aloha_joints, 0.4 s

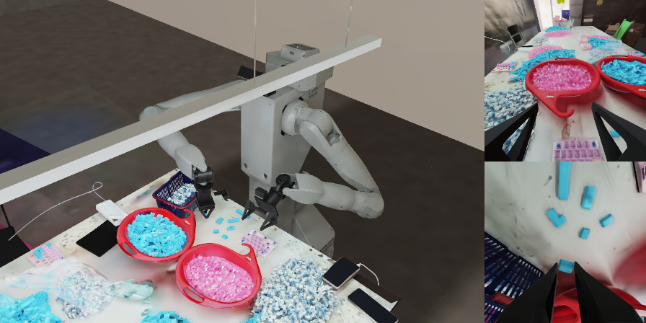R joints -81 -36 97 114 10 -19 82, 447 -12 76, 0 -1 -100, 51 86 -1, 27. L joints -20 39 -1 -147 54 41 -45, 442 254 188, 93 1 -36, 0 -100 -3, 89. Torso joints -431. Base. Head 0 55. Camera 1411 1082 1344, -61 -56 -56, -67 74 0
[-0.353, 0.683, -0.021, -2.561, 0.950, 0.723, -0.780, 0.99, -1.411, -0.635, 1.692, 1.983, 0.173, -0.328, 1.427, 0.30, -0.431, 0.000, 0.000, 0.000, 0.000, 0.952]

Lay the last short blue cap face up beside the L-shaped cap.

[-0.353, 0.683, -0.021, -2.561, 0.950, 0.723, -0.780, 0.99, -1.312, -0.630, 1.674, 1.970, 0.252, -0.328, 1.424, 0.18, -0.431, 0.000, 0.000, 0.000, 0.000, 0.953]
